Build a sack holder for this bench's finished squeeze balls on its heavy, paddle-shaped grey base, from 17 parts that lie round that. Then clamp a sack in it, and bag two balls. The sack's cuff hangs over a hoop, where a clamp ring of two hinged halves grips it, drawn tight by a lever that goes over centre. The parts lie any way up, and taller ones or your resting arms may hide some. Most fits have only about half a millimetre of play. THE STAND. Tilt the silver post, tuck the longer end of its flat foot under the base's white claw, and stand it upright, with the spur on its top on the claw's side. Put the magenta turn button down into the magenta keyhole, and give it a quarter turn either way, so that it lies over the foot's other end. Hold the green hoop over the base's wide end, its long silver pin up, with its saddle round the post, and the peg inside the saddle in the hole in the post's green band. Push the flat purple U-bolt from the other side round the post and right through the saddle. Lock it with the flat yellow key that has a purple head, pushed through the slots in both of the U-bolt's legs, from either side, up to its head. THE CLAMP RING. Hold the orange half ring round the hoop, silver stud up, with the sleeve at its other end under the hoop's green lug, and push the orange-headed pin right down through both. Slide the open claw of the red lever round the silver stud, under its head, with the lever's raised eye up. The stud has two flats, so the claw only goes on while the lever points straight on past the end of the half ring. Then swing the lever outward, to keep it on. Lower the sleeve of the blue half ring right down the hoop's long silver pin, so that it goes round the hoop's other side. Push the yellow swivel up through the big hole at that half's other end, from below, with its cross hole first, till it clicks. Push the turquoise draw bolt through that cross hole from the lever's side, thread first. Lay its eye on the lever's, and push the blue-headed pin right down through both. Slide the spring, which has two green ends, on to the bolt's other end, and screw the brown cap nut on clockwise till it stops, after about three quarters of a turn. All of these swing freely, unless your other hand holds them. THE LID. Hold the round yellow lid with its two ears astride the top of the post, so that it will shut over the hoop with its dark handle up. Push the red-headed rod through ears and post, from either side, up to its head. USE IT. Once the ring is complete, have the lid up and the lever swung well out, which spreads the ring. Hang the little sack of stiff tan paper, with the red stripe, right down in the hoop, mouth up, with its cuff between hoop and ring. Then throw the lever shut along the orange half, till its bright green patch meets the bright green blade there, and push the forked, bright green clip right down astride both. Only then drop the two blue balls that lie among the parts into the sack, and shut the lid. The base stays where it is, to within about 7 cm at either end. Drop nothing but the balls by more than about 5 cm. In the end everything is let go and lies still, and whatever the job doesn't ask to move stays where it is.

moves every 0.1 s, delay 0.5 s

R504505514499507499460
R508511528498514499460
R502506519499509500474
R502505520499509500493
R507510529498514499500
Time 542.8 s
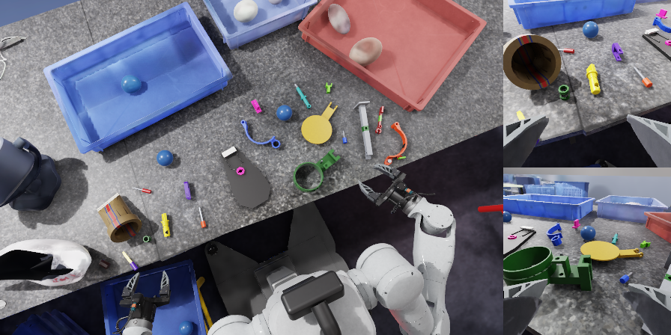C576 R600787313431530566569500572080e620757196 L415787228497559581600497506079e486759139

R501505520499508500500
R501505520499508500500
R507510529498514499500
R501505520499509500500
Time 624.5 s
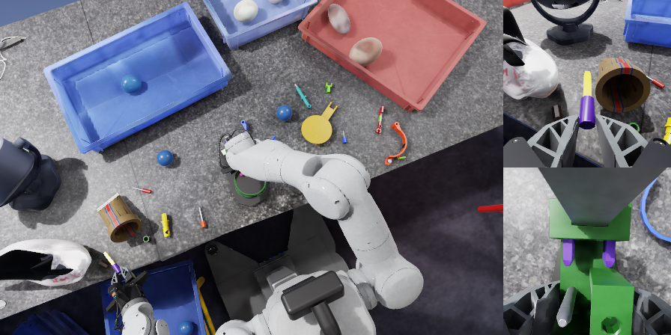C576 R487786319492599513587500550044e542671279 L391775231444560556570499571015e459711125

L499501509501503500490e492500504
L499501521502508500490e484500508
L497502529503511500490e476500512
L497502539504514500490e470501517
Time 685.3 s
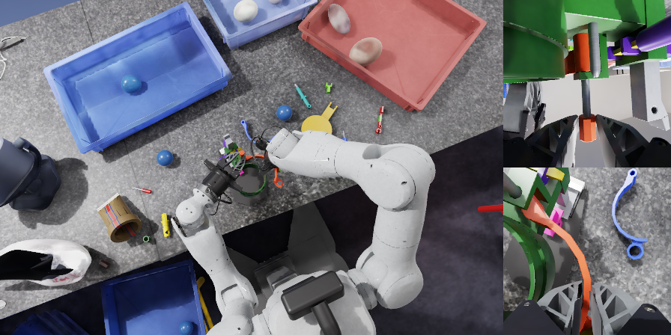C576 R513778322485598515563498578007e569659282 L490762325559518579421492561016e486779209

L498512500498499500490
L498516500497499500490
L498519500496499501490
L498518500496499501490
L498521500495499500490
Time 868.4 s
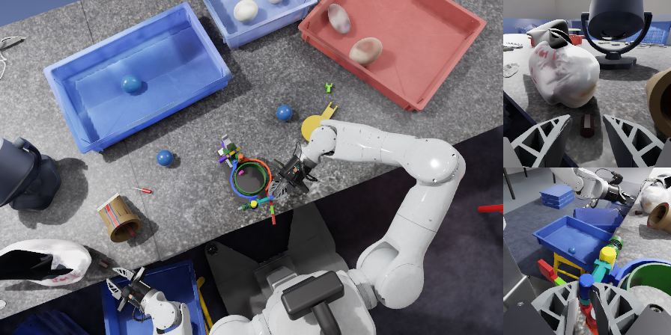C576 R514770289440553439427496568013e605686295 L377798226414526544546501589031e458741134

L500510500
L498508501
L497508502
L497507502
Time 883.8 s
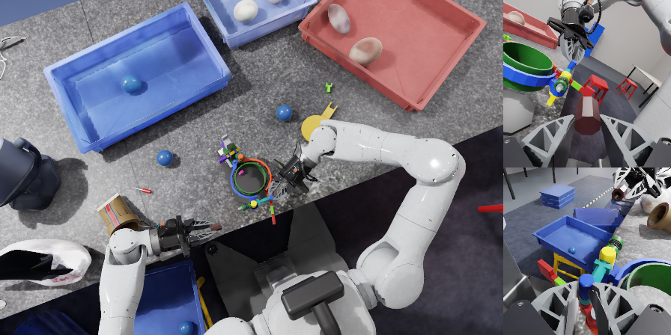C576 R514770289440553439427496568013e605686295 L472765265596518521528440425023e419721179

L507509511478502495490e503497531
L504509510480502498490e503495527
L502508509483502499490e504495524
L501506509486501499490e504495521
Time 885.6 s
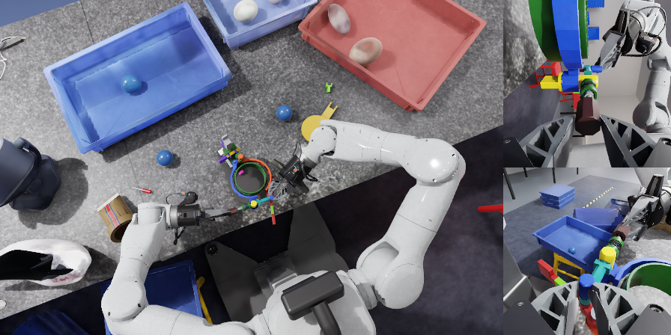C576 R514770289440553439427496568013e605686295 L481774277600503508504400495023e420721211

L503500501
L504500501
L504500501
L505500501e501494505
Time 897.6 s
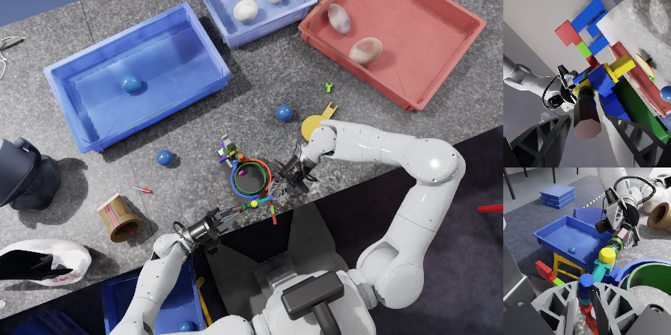C576 R514770289440553439427496568013e605686295 L486773280584486553478580556032e421734184

L500500499485500495500
L501501500485500495500
L501500499485500495500
L501500499485500495500
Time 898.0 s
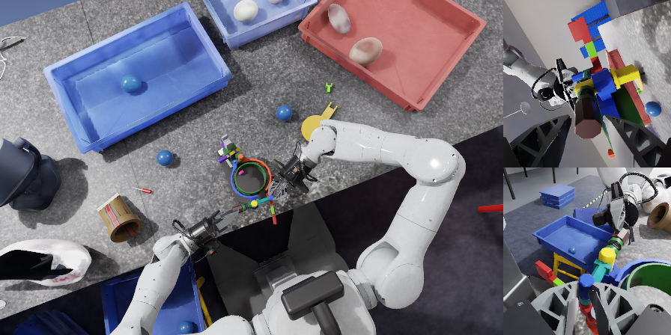C576 R514770289440553439427496568013e605686295 L486773281583492556485593535032e420731182

L500500499485500495500
L500501499485500495500
L500501499485500495500
L501500499485500495500
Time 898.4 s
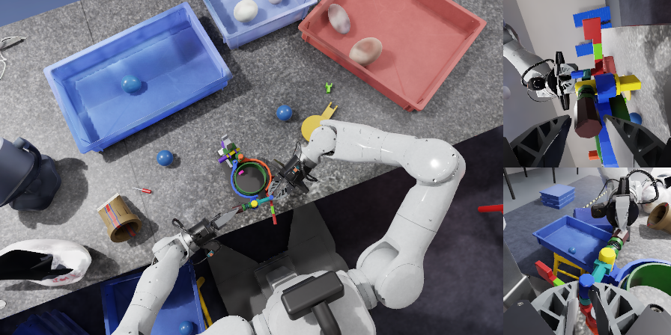C576 R514770289440553439427496568013e605686295 L486773281582498557494599513032e420729180

L501500499485500495500
L501500499485500495500
L501501499485500496500e498491502
L501501499485501496500e498491502
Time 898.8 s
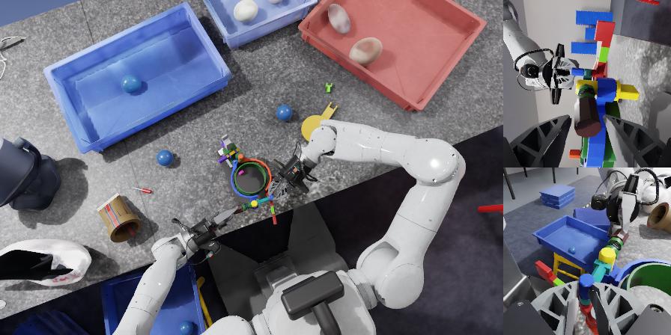C576 R514770289440553439427496568013e605686295 L486774281582504557502599489032e420727179

L501500498485501495500
L500500499485500495500
L501501498485500495500
L501500499485501495500
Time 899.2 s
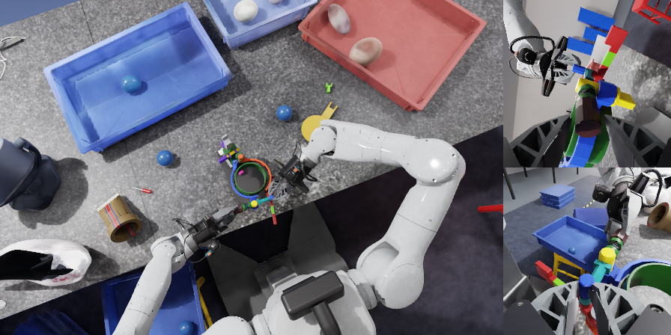C576 R514770289440553439427496568013e605686295 L486774281582510557511594467032e419724178

L501500499485501495500
L500500499485500495500
L500502499485500496500
L500502499485500496500
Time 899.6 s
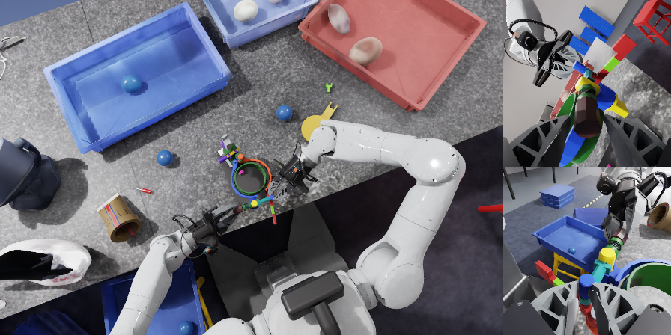C576 R514770289440553439427496568013e605686295 L486774281583516554519582446032e419722179

L500501500485500495500
L500501500485500495500
L500501500484500495500
L499501499491501498468
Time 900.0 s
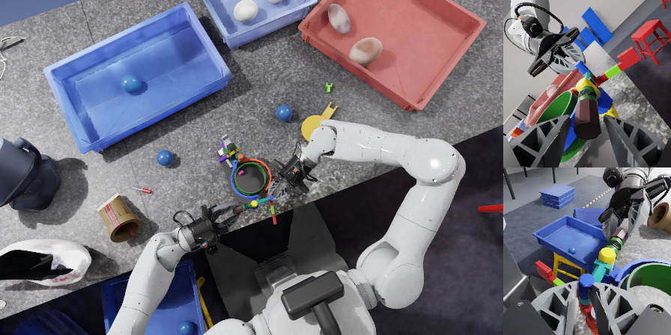C576 R514770289440553439427496568013e605686295 L487774280584520550525568431032e418721180

L499501500499501500468
L500501500500500501478
L500501499500500501478
L500501499500500501478
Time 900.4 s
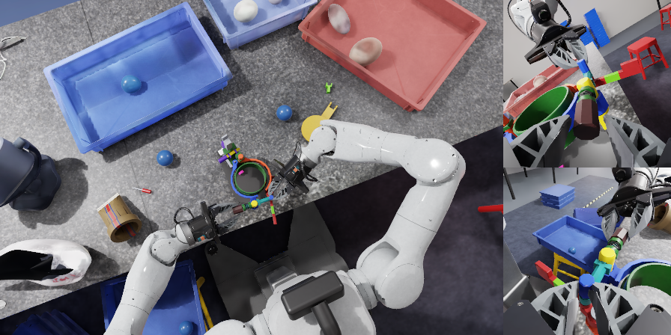C576 R514770289440553439427496568013e605686295 L487774280586524544531544416032e418721182

hold
hold
hold
hold
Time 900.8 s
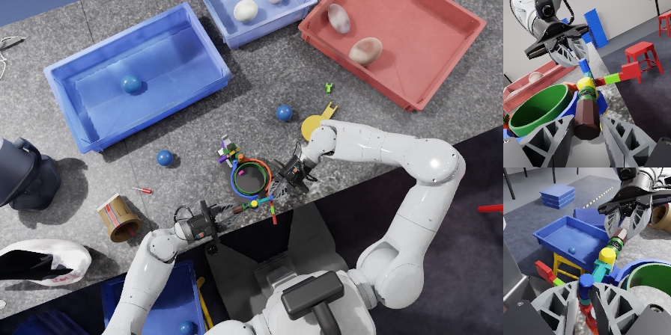C576 R514770289440553439427496568013e605686295 L487774280587525543530543415023e418720182

L500500500508500503490
L500500501515501505490
L500500500517501505490
L500500500518500506490
L500499500518500506490
L500499500517500506490
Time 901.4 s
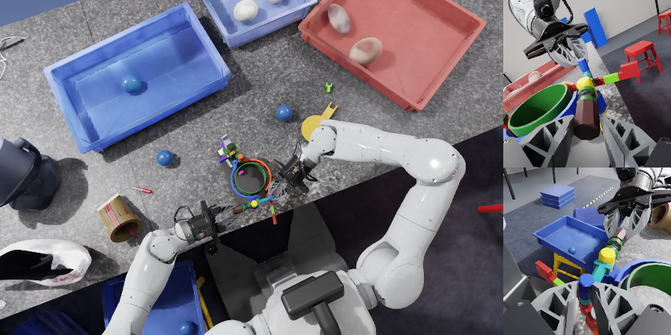C576 R514770289440553439427496568013e605686295 L487774280586525545529549417023e418720182

L500499500517500506490
L501499500518500505490
L501499500518500505490
L500499500517500506490
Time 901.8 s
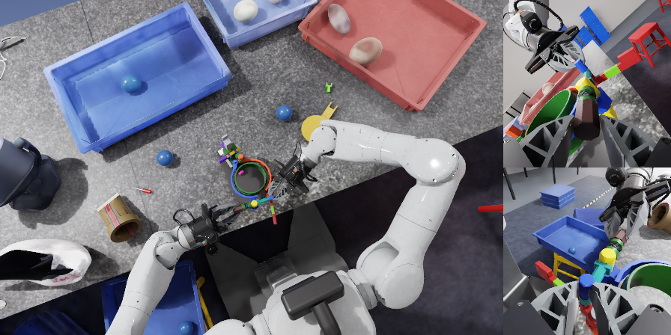C576 R514770289440553439427496568013e605686295 L487774280584521549523569431023e418721180

L500499500517500506490
L500499500517501505490
L500499501517501506490
L500499501518500506490
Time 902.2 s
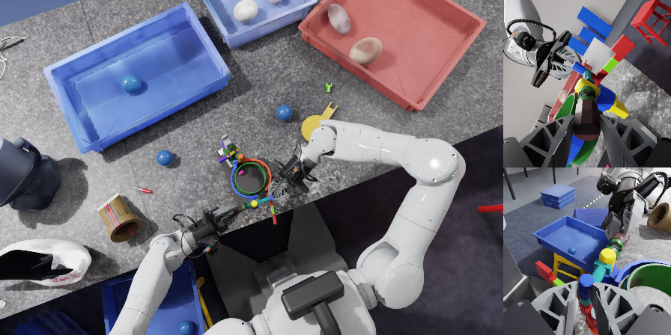C576 R514770289440553439427496568013e605686295 L487774280583515554515587453023e419722179

L500499501518500506490
L500499501517500505490
L500499500518500505490
L500499500518500506490
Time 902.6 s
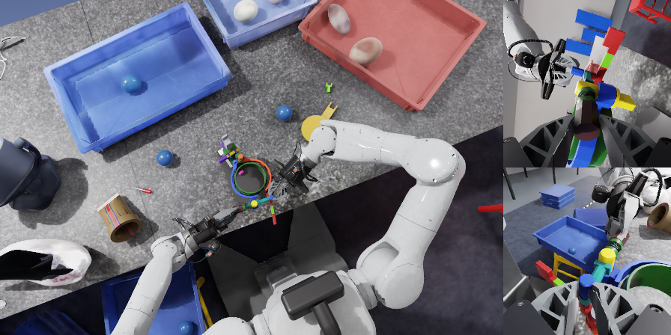C576 R514770289440553439427496568013e605686295 L487773280582509556505597477023e419724179

L500500501517500506490
L500499501518501506490
L500499501518501506490
L500499501518500506490
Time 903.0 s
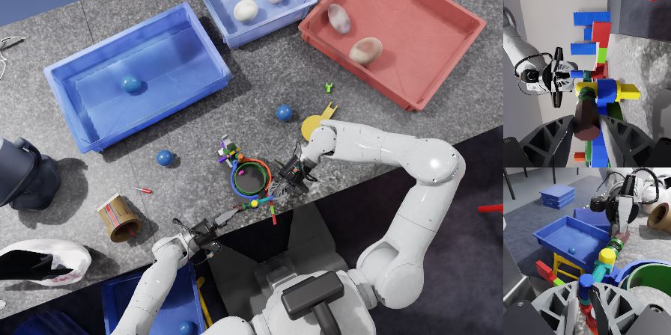C576 R514770289440553439427496568013e605686295 L487773280582501557496600504023e419726180

L500499500518500506490
L500498500518500506490
L500498500518500506490
L500498500518501506490
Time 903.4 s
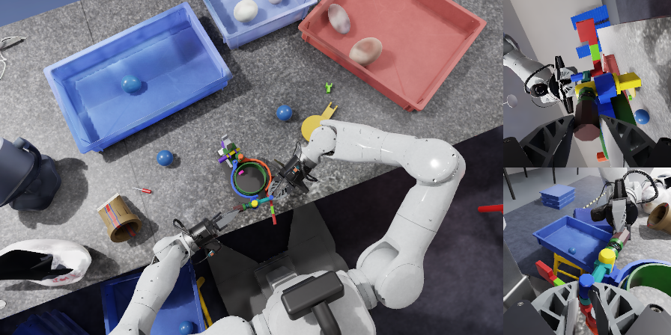C576 R514770289440553439427496568013e605686295 L487773280583493555485593534023e420730183

L500498500518501506490
L500498501519500506490
L500498501519500506490
L500498500518501506490
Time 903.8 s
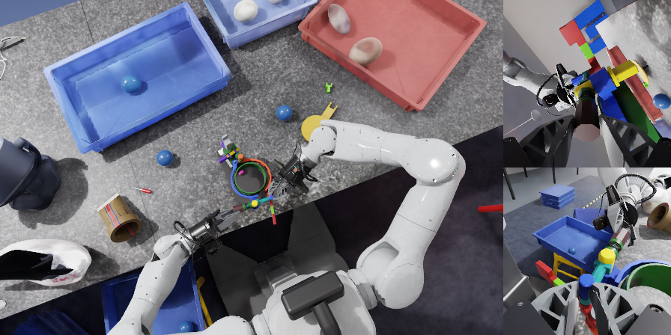C576 R514770289440553439427496568013e605686295 L487773280584488553477581555023e420732185

L500497500518501506490
L501497501519501506490
L501497501519501506490e501503513
L501497501519500505490e501502512
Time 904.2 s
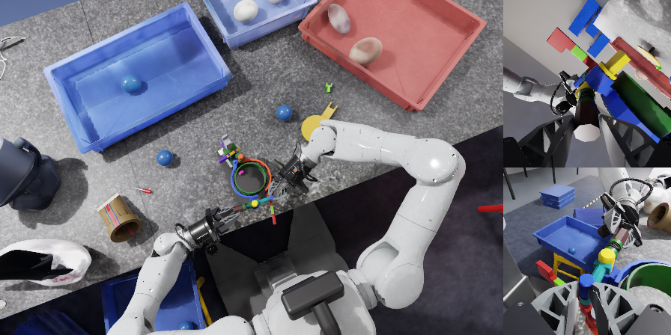C576 R514770289440553439427496568013e605686295 L487773280586482548470557576024e421735188

L501497500511501503490
L501497501503501500490
L501496501
L501496501
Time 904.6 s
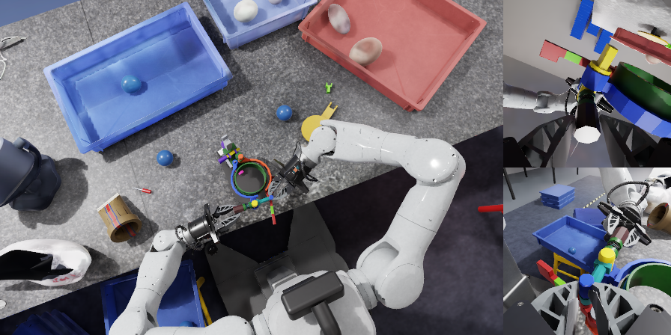C576 R514770289440553439427496568013e605686295 L487773280588478541466532588023e422738192

L501496501
L501496501
L501497501
L501497501
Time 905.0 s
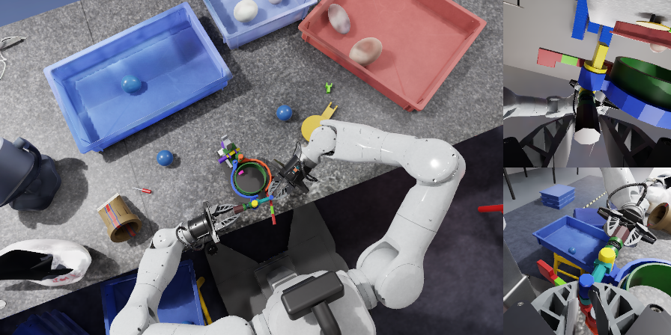C576 R514770289440553439427496568013e605686295 L487773280589478539466523591022e422738194

L501497500
L501498500
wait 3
L500499500508500503490
L500499501516501505490
L500500502518502506490
L499501502517501506490
L499501502517501506490
L499501502518501506490
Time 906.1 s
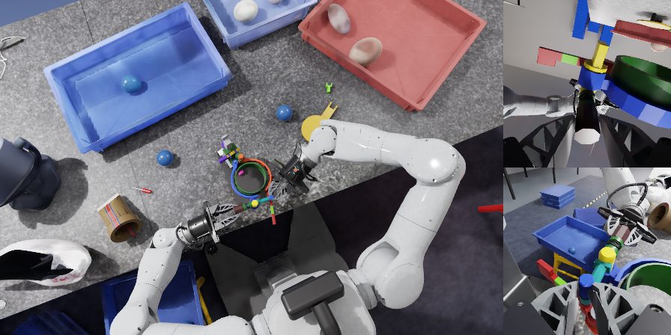C576 R514770289440553439427496568013e605686295 L487773280589477538466521592022e423738195

L498501503510500504490
L498501503
L499501502
L499501502
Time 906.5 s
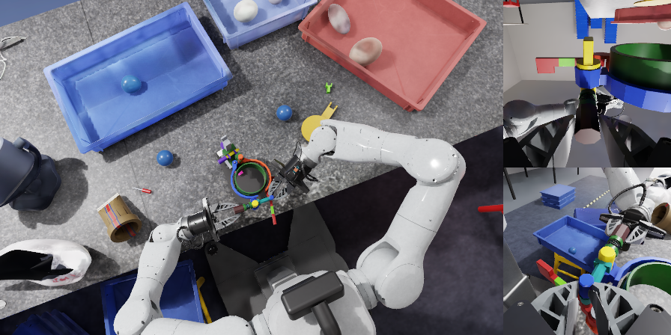C576 R514770289441553439427496568013e605686295 L488772279593475529468491594023e424741198

L498501502
L498501502
L498501502
L498501502
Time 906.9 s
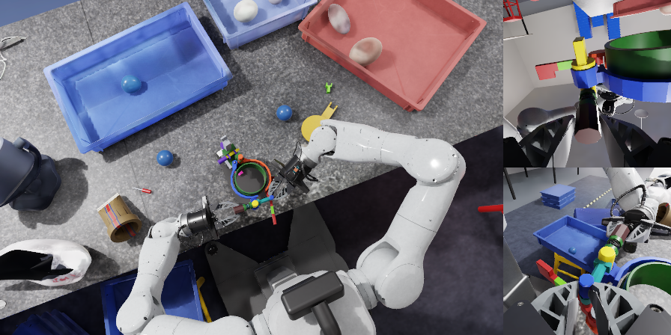C576 R514770289441553439427496568013e605686295 L488772279594476525470481593023e425742200

L499501502
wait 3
L500500500
L501499499
R500500499499500499514 L501499499500500500514
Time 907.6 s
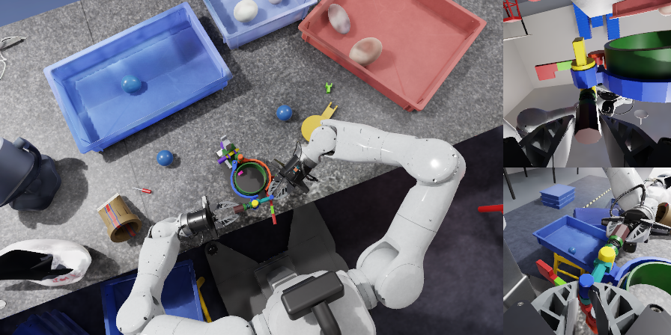C576 R514770289440553439427496568013e605686295 L488772280594476526469481593023e425741200

R500500499499500499511 L500499499500501500511
R499500499500500500507 L500500498500501500508
R499498500 L501505496
R499498499 L501505495
L501504496
L501503497
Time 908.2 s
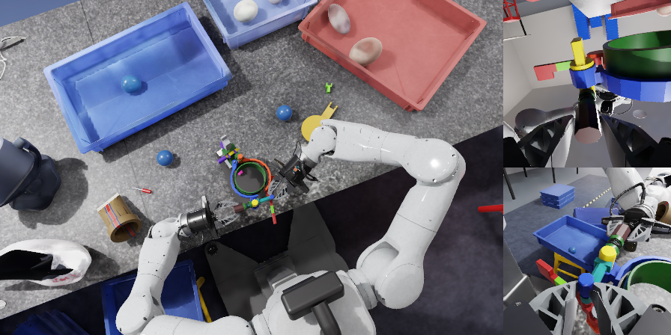C576 R514770289441553439427497568023e605686295 L487771281593475527468480593033e424741200

L501502498
hold
hold
hold
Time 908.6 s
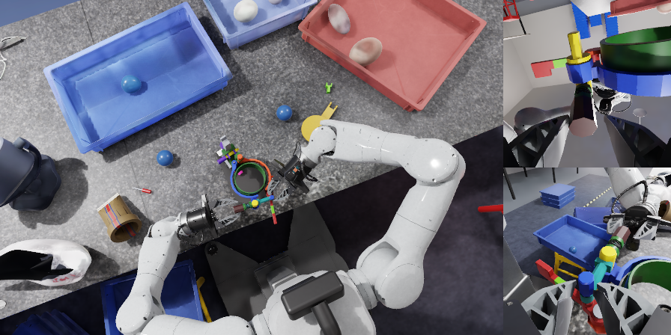C576 R514770289441553439427497568023e605686295 L487771281593475526469480593033e424741200

R504497504 L495502499
R507494508500501500500 L489503498499500500500
R509493512 L486503499
R509494512500502500500 L486503499499498499500
R509494512 L486503499
R509494511500502499500 L486504498499499500500
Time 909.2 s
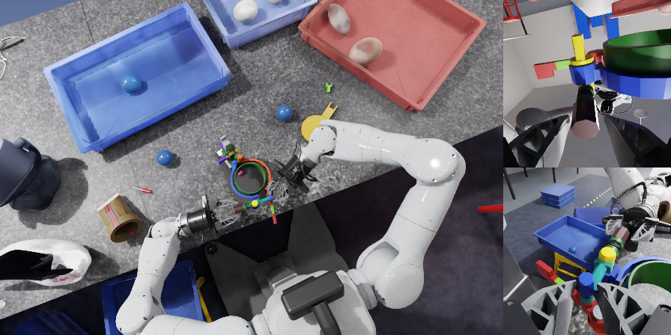C576 R514770289441553439427497568023e605686295 L487772280594476525470481593033e424741200

R509494512 L485503499499499500500e503507494
R508495510 L487503500e504508494
R508499512499506499520 L491502504495497498493
R508503513497511497520 L494502507490496497493
